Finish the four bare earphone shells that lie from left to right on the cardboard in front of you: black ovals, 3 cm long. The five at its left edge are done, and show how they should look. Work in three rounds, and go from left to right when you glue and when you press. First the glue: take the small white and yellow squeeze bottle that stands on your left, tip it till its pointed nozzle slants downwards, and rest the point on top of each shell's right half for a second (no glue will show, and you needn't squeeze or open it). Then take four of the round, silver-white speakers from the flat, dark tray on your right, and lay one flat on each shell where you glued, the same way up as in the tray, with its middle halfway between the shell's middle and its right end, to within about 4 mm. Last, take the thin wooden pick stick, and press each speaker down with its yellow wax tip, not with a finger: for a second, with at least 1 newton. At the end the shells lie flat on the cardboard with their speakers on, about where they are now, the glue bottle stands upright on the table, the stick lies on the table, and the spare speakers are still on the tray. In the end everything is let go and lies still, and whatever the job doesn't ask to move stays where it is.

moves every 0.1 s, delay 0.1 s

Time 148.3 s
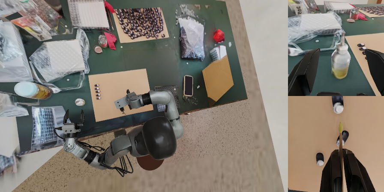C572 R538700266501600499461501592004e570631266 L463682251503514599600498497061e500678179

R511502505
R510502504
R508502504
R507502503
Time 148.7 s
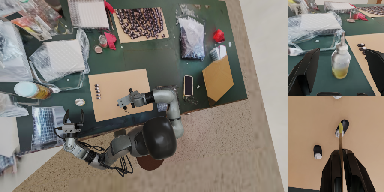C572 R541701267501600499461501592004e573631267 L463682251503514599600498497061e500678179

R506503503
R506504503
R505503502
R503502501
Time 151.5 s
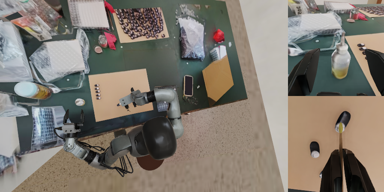C572 R543703269501600499460501592004e576632268 L463682251503514599600498497061e500678179

hold
hold
hold
hold
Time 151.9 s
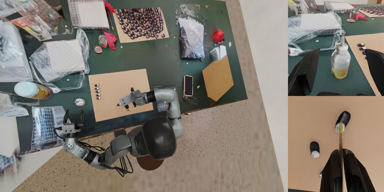C572 R543704269501600500460501592004e576632268 L463682251503514599600498497061e500678179

hold
hold
hold
R500497499
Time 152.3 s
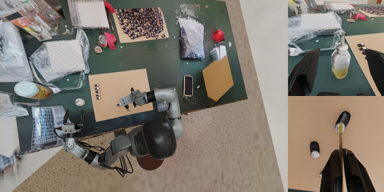C572 R543703269501600500460501592004e576632268 L463682251503514599600498497061e500678179

R500493501
R500491500
R499490500
R506492497
R513494494
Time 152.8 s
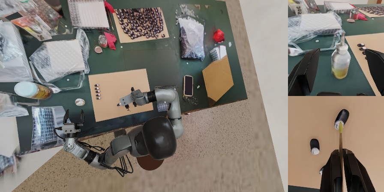C572 R544701269501600500460501592004e577630268 L463682251503514599600498497061e500678179

R521496491
R522499487
R520499488
R515500489
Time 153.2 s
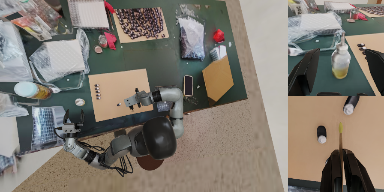C572 R551701267501600501461500592004e583629269 L463682251503514599600498497061e500678179

R512500491
R510501492
R509501493
R508501494
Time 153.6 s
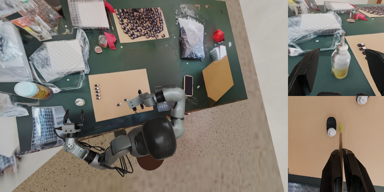C572 R555701265501600501460500592004e586630270 L463682251503514599600498497061e500678179

R507502495
R506503495
R506503495
R505502496
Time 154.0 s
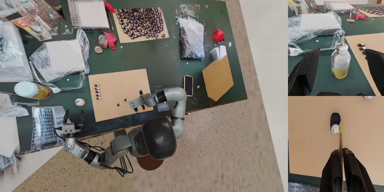C572 R557702265501600501460499592004e588630270 L463682251503514599600498497061e500678179

R503501496
R502500497
R501500497
R501500497
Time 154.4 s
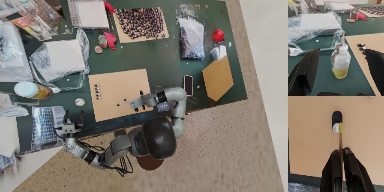C572 R558702264501600501460500592004e588631270 L463682251503514599600498497061e500678179

R501500497
R501500497
R501500496
R501500497
R501500497
R501500498
R501500498
R501500498
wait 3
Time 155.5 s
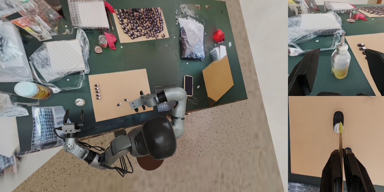C572 R558702264501600500460500592004e588631270 L463682251503514599600498497061e500678179

hold
hold
R500501500
R501502500
R501502501
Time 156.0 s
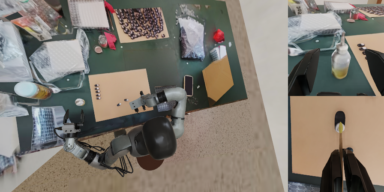C572 R558703264501600499461501592004e588631270 L463682251503514599600498497061e500678179

R500502501
R500503501
R500503501
R500503501
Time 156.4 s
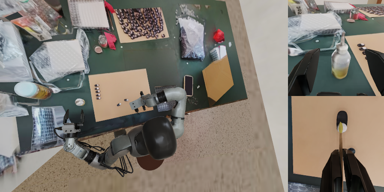C572 R559703263501600499461502592004e588631270 L463682251503514599600498497061e500678179

R500503500
R500502500
R500502500
R500502500
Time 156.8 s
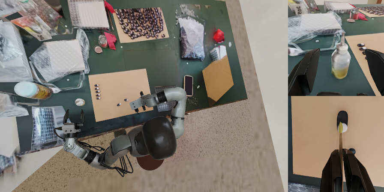C572 R559704263501600499461502592004e588632270 L463682251503514599600498497061e500678179

R500502501
R500502501
hold
hold
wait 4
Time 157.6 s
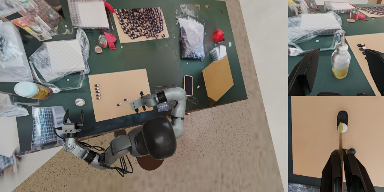C572 R559704263501600499461502592004e588632270 L463682251503514599600498497061e500678179

hold
hold
hold
hold
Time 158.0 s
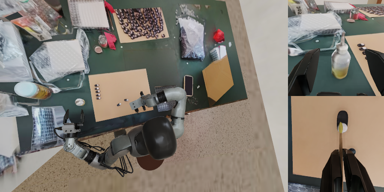C572 R559704263501600499461502592004e589632270 L463682251503514599600498497061e500678179

hold
hold
hold
hold
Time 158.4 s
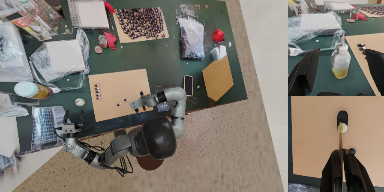C572 R559704263501600499461502592004e589631270 L463682251503514599600498497061e500678179

R500497500
R500493500
R500491500
R499490500
R504492504
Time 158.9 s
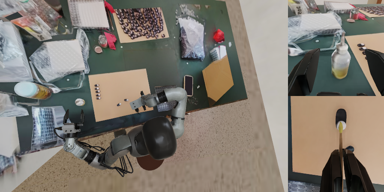C572 R559701263502600499461501592004e590630269 L463682251503514599600498497061e500678179

R510493509
R515496514
R517499515
R515500513
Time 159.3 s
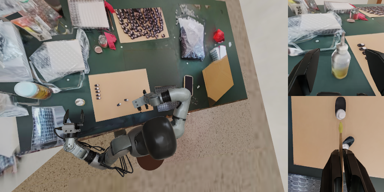C572 R565700267501600498462502592004e595628269 L463682251503514599600498497061e500678179

R512501511
R509502510
R508502509
R507502508
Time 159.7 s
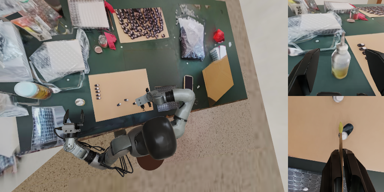C572 R568701269501600498461502592004e599628268 L463682251503514599600498497061e500678179

R506501507
R505502506
R505503505
R504504505
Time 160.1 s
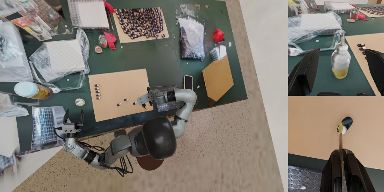C572 R570702271501600498461502592004e601628267 L463682251503514599600498497061e500678179

R502502505
R501500504
R500499503
R500499503
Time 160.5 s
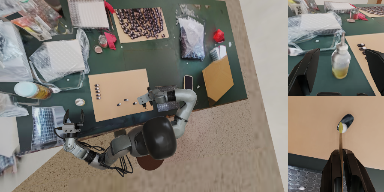C572 R570703271501600498461502592004e601628267 L463682251503514599600498497061e500678179

R500499503
R500499503
R500499503
R500499503
R500499503
R500499502
hold
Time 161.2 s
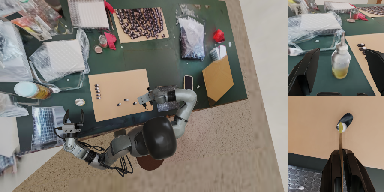C572 R571702271501600499461501592004e601628267 L463682251503514599600498497061e500678179

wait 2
R499501502
R499502502
R499503502
R499504500
R499504500
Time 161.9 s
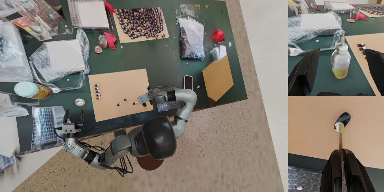C572 R570703272501600499461501592004e601628267 L463682251503514599600498497061e500678179

R500504499
R500503499
R500503498
R500503498
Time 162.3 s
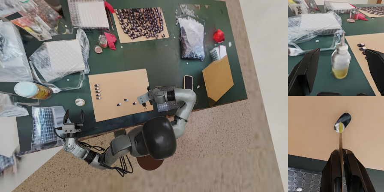C572 R570704272501600499461501592004e601629268 L463682251503514599600498497061e500678179

R500502498
R500502498
R500502498
R500502498
R500502498
R500502498
R500502498
R500502498
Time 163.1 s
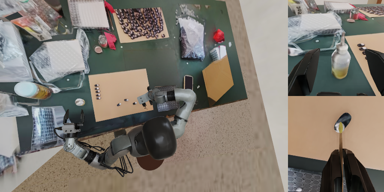C572 R570704272501600500461501592004e601629268 L463682251503514599600498497061e500678179

R500502498
R500502498
R500502498
R500502498
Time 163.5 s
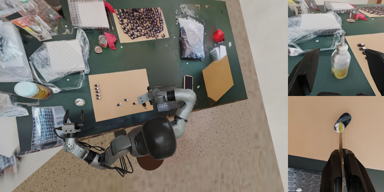C572 R570704272501600500461501592004e601629268 L463682251503514599600498497061e500678179

R500502498
R500502498
R500502498
R500502498
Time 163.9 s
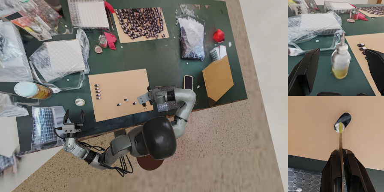C572 R570704272501600500461501592004e601629268 L463682251503514599600498497061e500678179

R500502498
R500502498
R500498500
R500494501
R500486501
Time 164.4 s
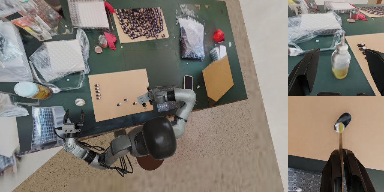C572 R570703272501600499461501592004e602628267 L463682251503514599600498497061e500678179

R500481501
R505483508500505504497
R511488515500510509497
R515495524500515513497
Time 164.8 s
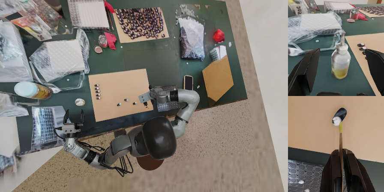C572 R573697276495600500469498595004e608626264 L463682251503514599600498497061e500678179

R518501527500516513497
R518504529501516514497
R518503531502516515497
R518503531502516515497
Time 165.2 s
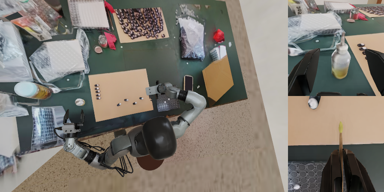C572 R580699284481598503488495599004e616628259 L463682251503514599600498497061e500678179

R517502532501516515497
R518501533501516515497
R517500533502517516497
R516498534502518517497
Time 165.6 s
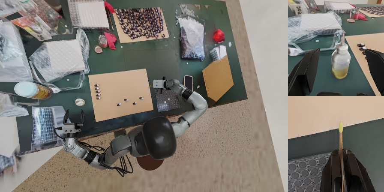C572 R588702294467594508509494599004e621632257 L463682251503514599600498497061e500678179

R515497535503518517497
R516497536503518517497
R515496534503517517497
R509494526503513513497
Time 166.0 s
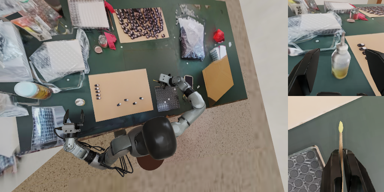C572 R595704303454587517530497595004e622637257 L463682251503514599600498497061e500678179

R507497523503511511497
R505501518502509509497
R506504518502509509497
R506501516503508508497
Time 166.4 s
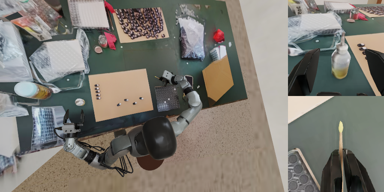C572 R597706308449583522540500592004e621642258 L463682251503514599600498497061e500678179

R503501512503506506497
R501501509503504504497
R500502506502503503497
R500503505501503503497
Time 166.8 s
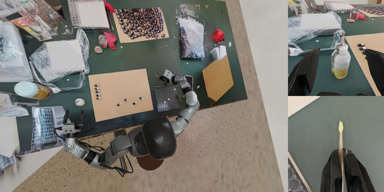C572 R598709310446580525543501590004e620646259 L463682251503514599600498497061e500678179

R500503505501503502497
R500502505502503502497
R501499505502502502497
R500499504502502502497
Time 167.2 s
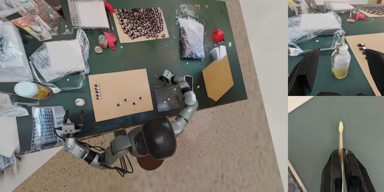C572 R598711310446580526544501590004e619647259 L463682251503514599600498497061e500678179

R501498504
R501497504
R500497504
R500497504
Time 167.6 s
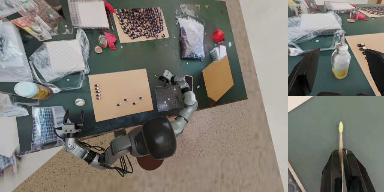C572 R598711310446580526544501590004e619648259 L463682251503514599600498497061e500678179

R500497504
R500497503
R500497503
R500498502
